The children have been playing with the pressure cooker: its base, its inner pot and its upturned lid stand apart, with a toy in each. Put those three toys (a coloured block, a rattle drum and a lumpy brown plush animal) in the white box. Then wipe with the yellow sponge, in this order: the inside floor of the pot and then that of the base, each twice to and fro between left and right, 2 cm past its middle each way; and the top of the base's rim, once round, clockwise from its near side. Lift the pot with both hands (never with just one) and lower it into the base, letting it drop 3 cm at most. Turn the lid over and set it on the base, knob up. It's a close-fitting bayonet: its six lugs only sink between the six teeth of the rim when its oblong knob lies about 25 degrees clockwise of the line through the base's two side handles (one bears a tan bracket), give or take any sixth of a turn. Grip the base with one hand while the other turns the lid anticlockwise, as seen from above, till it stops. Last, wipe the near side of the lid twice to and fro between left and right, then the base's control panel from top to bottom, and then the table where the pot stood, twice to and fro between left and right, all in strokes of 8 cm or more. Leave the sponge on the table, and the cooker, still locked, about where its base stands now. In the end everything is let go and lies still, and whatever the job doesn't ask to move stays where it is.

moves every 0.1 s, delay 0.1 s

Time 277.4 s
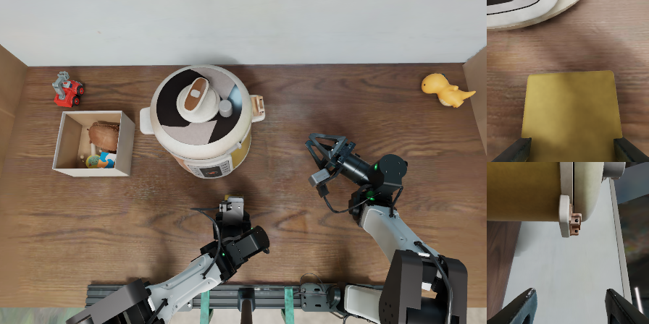C574 R538661310420505560498400506046 L494709274502571571600500497046

L537492504504496496490
L540493504504496496490
L537493505504497495490
L539494502504498496490
L541494500503498498490
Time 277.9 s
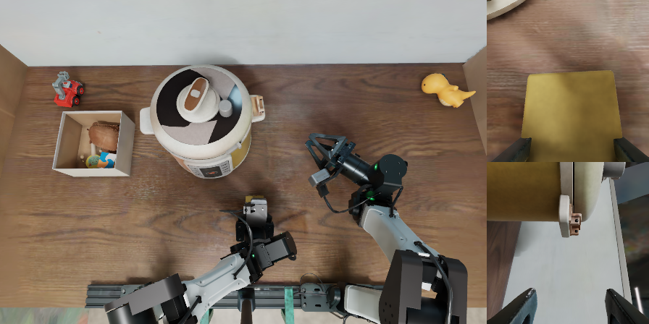C574 R538661310420505560498400506046 L508709273503570571600499497046

L534494501503498497490
L521496501502499497490
L508497501
L491499503501500500490
L476501504500501500490
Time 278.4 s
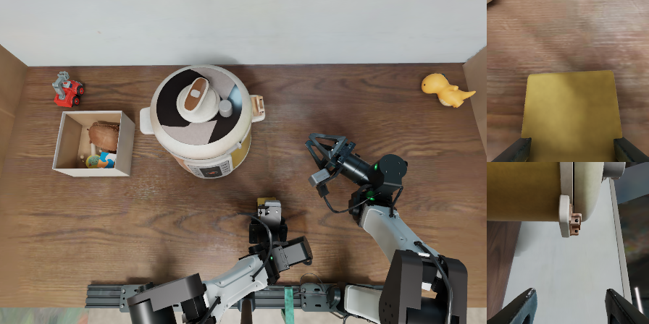C574 R538661310420505560498400506046 L516709271503570572600499497046

L468503504
L457503505499500503490
L448504509500499506490
L450504510500498507490
L447505511501498508490
